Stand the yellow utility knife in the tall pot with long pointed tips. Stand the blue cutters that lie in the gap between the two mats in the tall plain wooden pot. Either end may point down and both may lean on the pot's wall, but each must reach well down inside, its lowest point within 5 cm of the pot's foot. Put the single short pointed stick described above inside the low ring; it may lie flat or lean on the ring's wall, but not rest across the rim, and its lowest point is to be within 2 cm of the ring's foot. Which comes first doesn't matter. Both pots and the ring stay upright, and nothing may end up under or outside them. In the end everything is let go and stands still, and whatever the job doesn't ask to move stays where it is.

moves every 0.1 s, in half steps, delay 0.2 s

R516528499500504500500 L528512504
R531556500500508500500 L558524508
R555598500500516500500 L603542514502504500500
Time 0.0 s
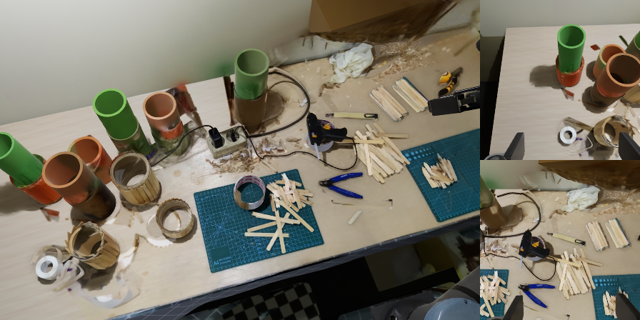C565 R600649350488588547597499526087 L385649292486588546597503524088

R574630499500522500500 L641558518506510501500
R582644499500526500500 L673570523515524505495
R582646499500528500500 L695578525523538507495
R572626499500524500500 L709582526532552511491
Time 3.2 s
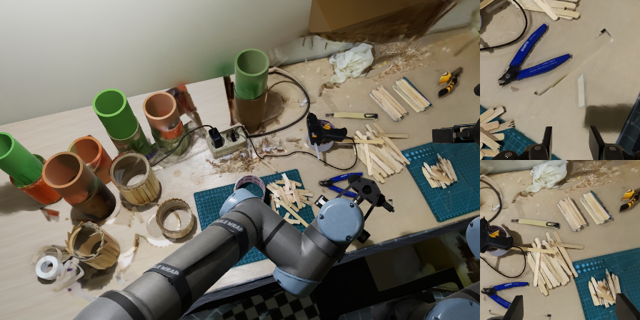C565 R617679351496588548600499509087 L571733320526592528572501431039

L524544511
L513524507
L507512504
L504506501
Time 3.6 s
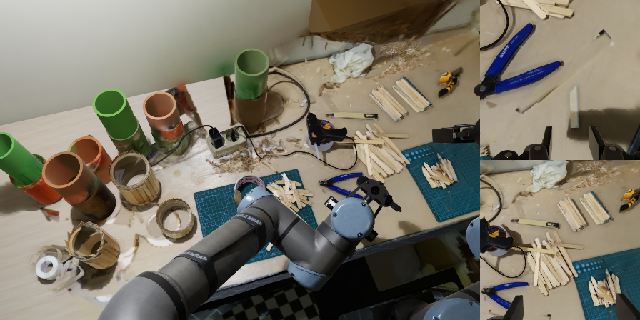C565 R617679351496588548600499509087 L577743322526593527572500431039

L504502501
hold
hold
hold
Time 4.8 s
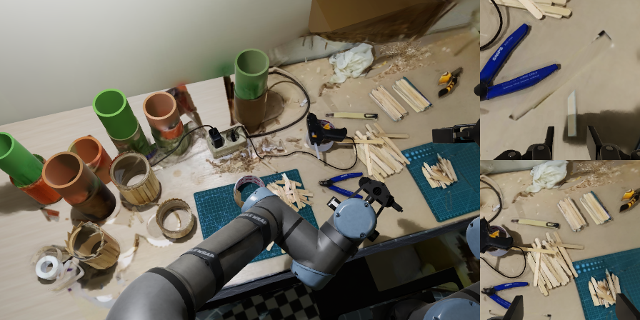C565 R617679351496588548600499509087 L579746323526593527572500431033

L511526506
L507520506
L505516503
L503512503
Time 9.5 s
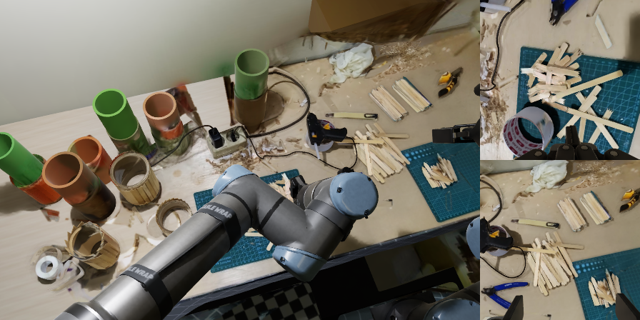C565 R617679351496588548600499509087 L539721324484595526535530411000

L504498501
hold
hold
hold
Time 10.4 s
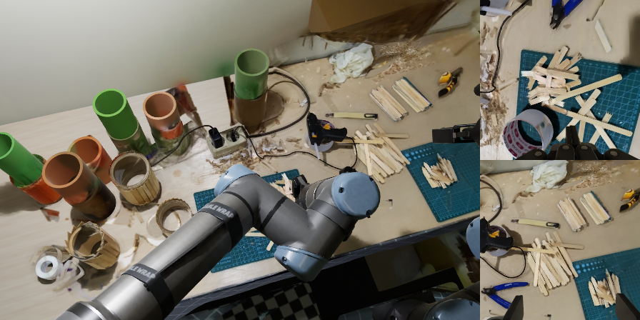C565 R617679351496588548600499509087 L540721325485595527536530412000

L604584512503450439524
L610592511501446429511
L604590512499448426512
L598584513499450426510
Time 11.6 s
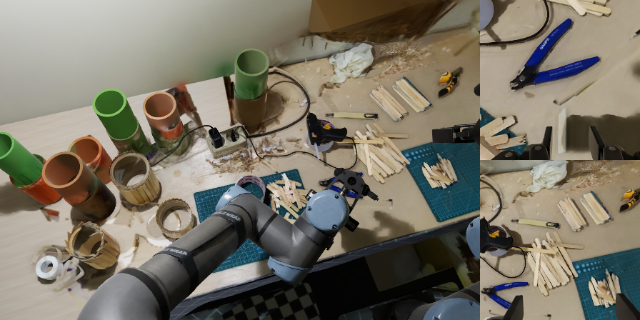C565 R617679351496588548600499509087 L567743328527592530577499436038

hold
hold
hold
hold
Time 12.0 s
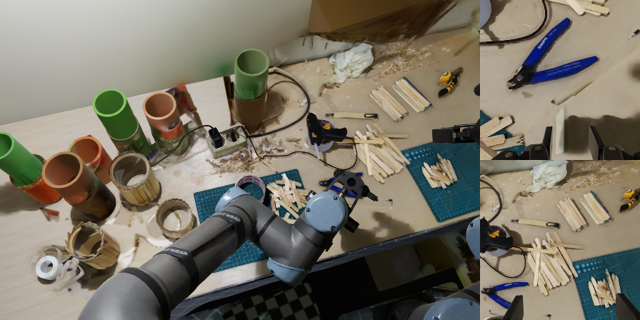C565 R617679351496588548600499509087 L567743328528591530577498436038

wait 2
L493512503499500504492
L487524503499502506492
L485536505498502508485
L484544507498504508485
L490540508499502506489
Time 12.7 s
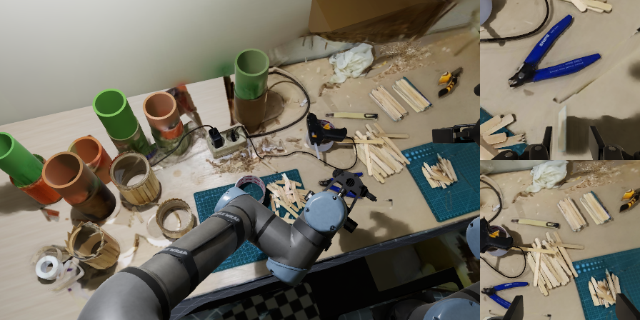C565 R617679351496588548600499509087 L566744328527592529577498436036

L496536509499502504493
L500526508
L504518509
L505514507
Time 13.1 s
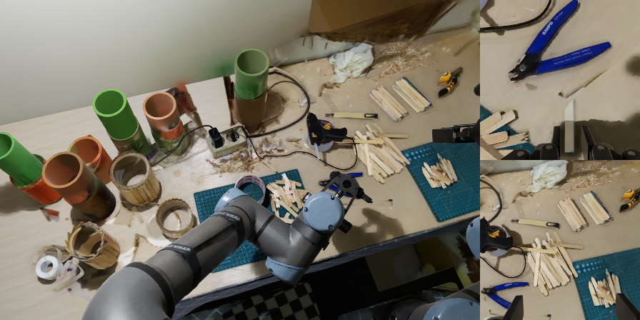C565 R617679351496588548600499509087 L564749329524593528576500435023

L503510505
L503508505
L503506505
L503504505
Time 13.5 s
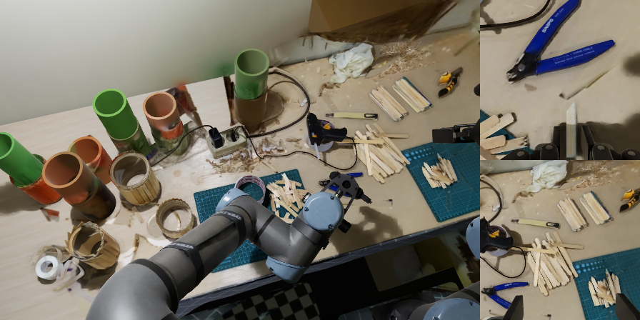C565 R617679351496588548600499509087 L565751329524593528576500435023

L503502503
hold
hold
L502502502500500500477
L502502502500500500477
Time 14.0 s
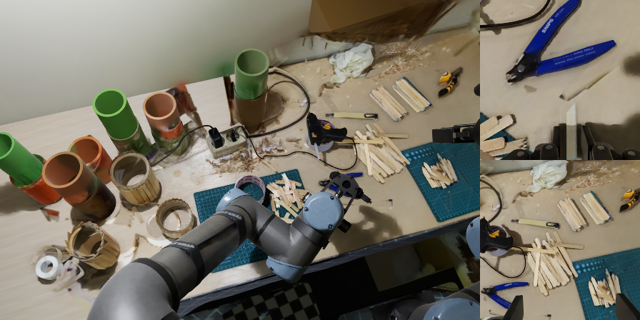C565 R617679351496588548600499509087 L565752330524593528576500435023

L502502502500500500477
hold
L500502500500500500486
L498502500500500500492
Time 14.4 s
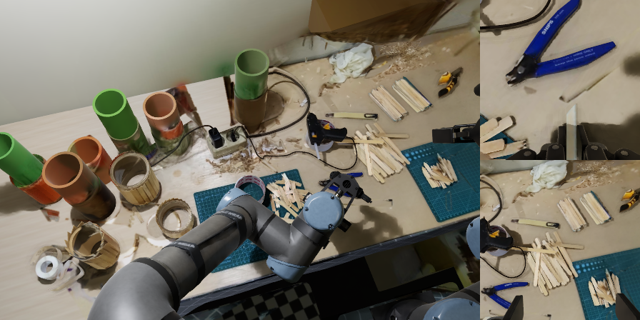C565 R617679351496588548600499509087 L565752330524593529576500435011

L498502498500500500492
L498502498500500500492
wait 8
L498498498
L498494498
L498488498
L498482498
L500460500
L500440500
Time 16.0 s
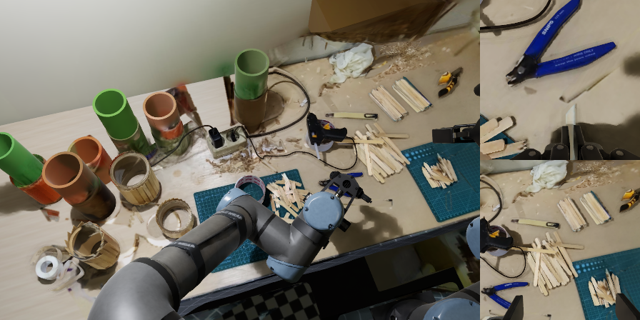C565 R617679351496588548600499509087 L565752330524593529576500435008

L484408501
L467382499500502502492
L423368498500520510492
L385364494500536518492
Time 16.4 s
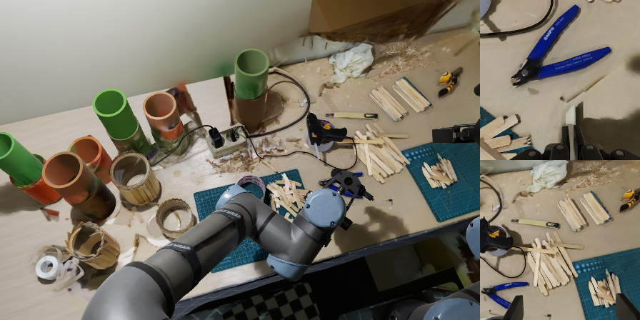C565 R617679351496588548600499509087 L564746330524593528576500435008

L345376489502558531492
L319390488502576539492
L302404486500586547492
L293412484499590553492
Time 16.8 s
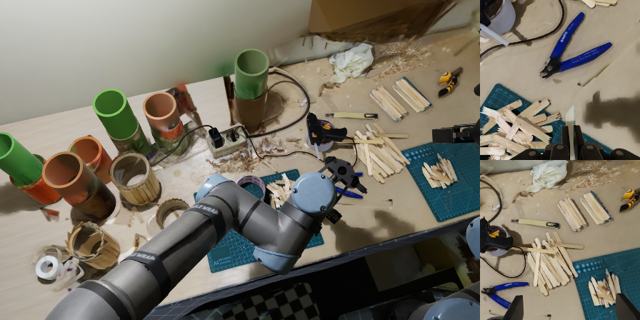C565 R617679351496588548600499509087 L552731330521594526566506425008

L287420483496590558492
L283424480495588560492
L280434477492582566492
L276444477490580567492
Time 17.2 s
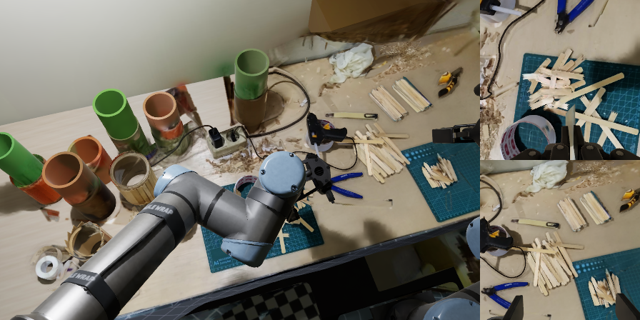C565 R617679351496588548600499509087 L528720328508598520533516407008

L274466478486574573492
L271484480486570575492
L277506483484562576492
L282522486484554574492
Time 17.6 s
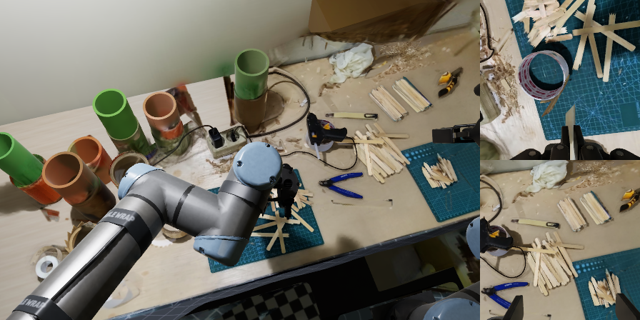C565 R617679351496588548600499509087 L501714326487598517495517402008

L308536490487540561492
L332546493490528547492
L378552494494518529492
L417556495496510518492
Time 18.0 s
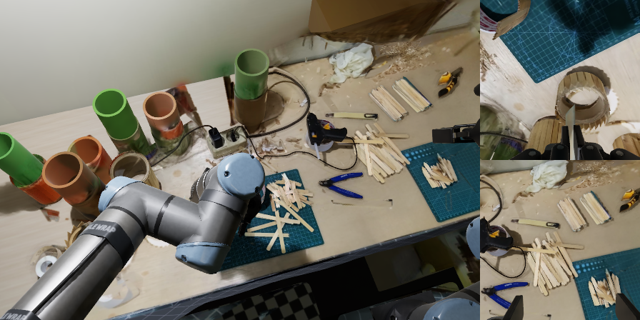C565 R617679351496588548600499509087 L475716325462591518469505405008

L452544496498506510492
L474532497
L486518497
L494508499
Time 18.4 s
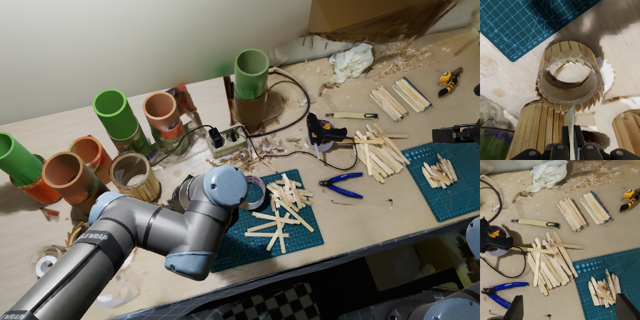C565 R617679351496588548600499509087 L464722324454587518463500407008

L496504499
hold
hold
hold
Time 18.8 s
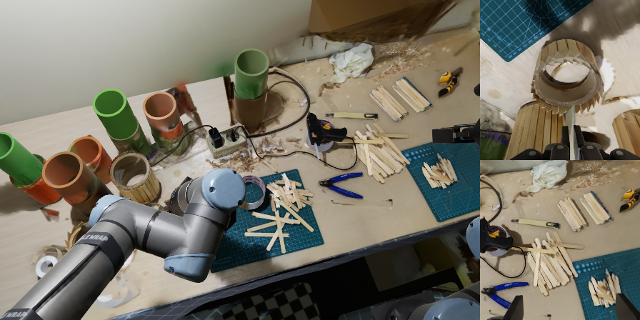C565 R617679351496588548600499509087 L462724324454587518463499407008

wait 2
L502518498
L505540497
L505568497
L505590497
L505594497
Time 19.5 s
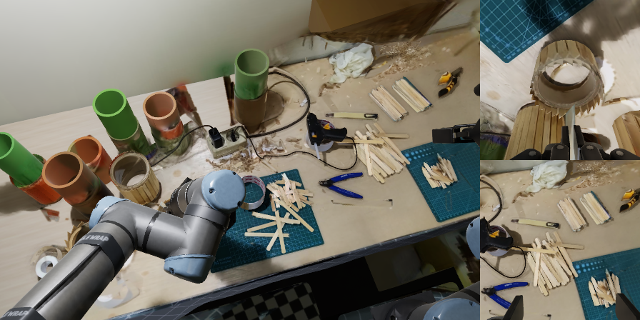C565 R617679351496588548600499509087 L462726324453587518463500407008

L502594498
L502580498
L502566498
L502544498
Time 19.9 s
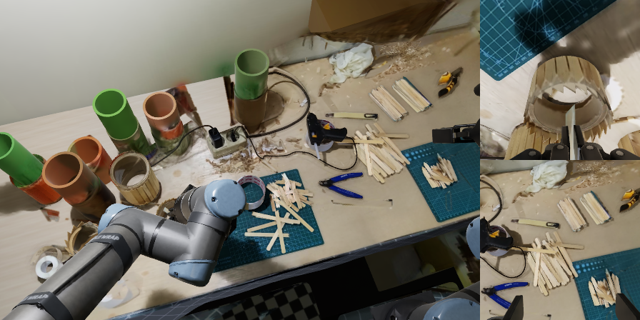C565 R617679351496588548600499509087 L462736324453587518463500407008

L502528498
L502516498500500500514
L502508498500500500512
L502504498500500500512
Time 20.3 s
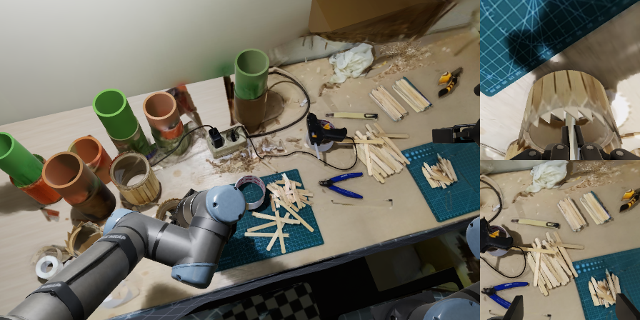C565 R617679351496588548600499509087 L462742324453587518463500407008

L502502500500500500512
L500500500500500500509
hold
hold
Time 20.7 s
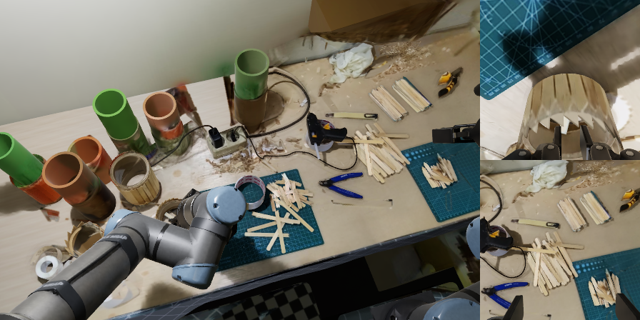C565 R617679351496588548600499509087 L463743324453587518463500407021

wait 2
R502526492502496502500 L507468497
R501552486502490502500 L513438495
R498594473502468509489 L517386497503496497500
R493624464503446515489 L518344502505492495500
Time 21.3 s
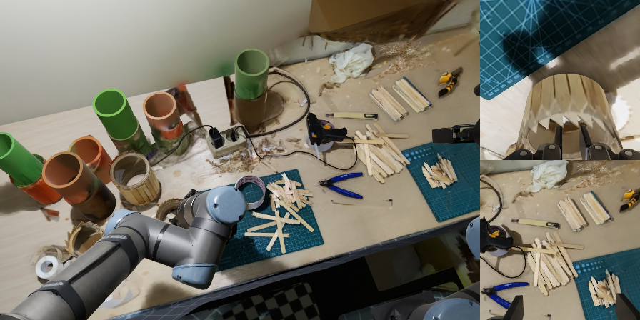C565 R617680350496588548600499509087 L463743323453587518463499407020

R485648454506426518479 L508310512512470482508
R478660448508410520479 L496288520518452471508
R471664447514402519479 L481276531527430461519
R463664445516398520480 L469272538532416454519
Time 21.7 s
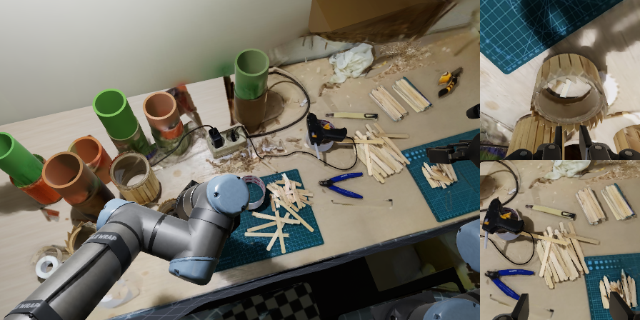C565 R616693347483587546596504528077 L465726324455588518467502406020

R454660449520396521480 L459272547536408448526
R444658455524396520481 L452272551538404445521
R433650467528398520483 L447274556539402443526
R423646479530398521485 L445276558539402441521
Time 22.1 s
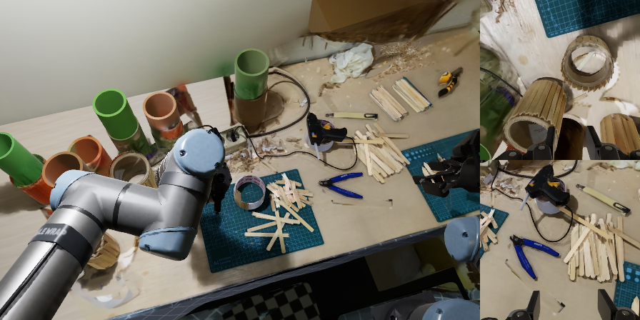C565 R612713341458582538575509566058 L462700328466593516500517402036

R418630491527414518492 L442278561540402439526
R416618498523430515494 L441282565540404437521
R425596504516452512500 L441284567539404435526
R435578507511470506500 L438286569539406433521
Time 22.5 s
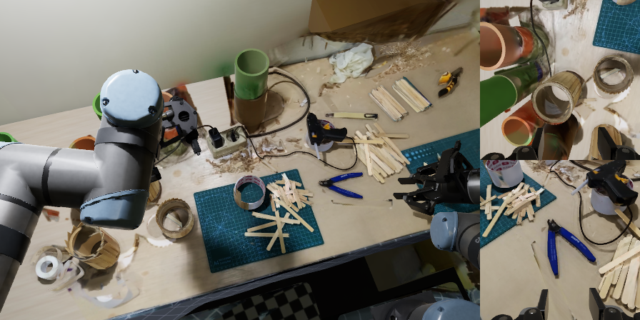C565 R603731338438574525541504591042 L455673336482596521545527415057

R454552504505484503500 L438288569537410430522
R471532502502492502500 L440292569537414430517
R484516501 L443308564531430439512
R492508500 L449324559527444451507
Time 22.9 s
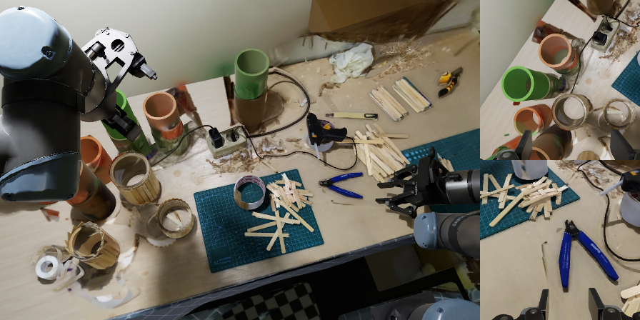C565 R595741339432571519527500596041 L448648344498594533580521444078

R496504499 L457354548518462465500
L465384540511476478500
L476422528507486487500
L484452517504492493500
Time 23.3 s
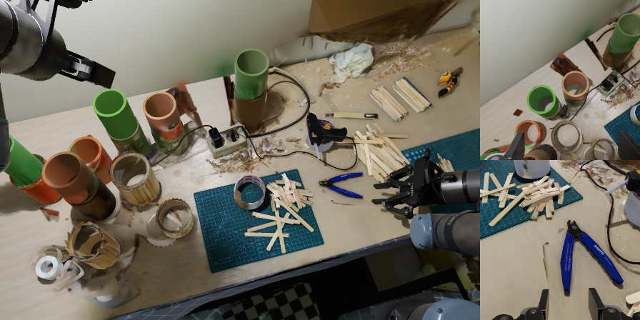C565 R594742339432571518526501597041 L442627351509589544595507468087

L492474509
L495488505
L498494502
hold
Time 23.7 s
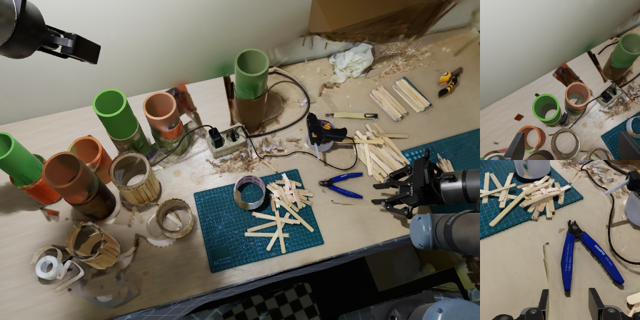C565 R594742339431571518526501597041 L440619354510588547596504472088

hold
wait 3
R493508503502502500495
R487516505502502500495
R480524506500502500489
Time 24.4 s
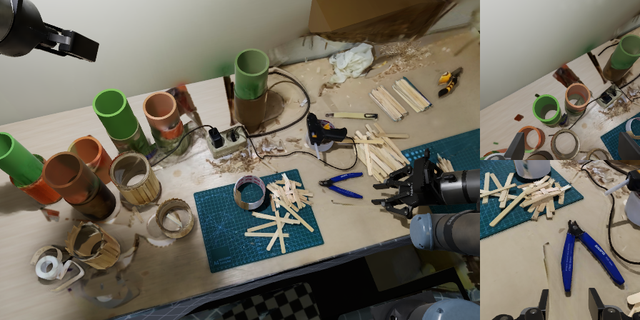C565 R594742339431571518526501597041 L440619354510588547596503473088

R476528505500502500489
R474532507500502500488
R474532507500502500489
R474530507500500500494
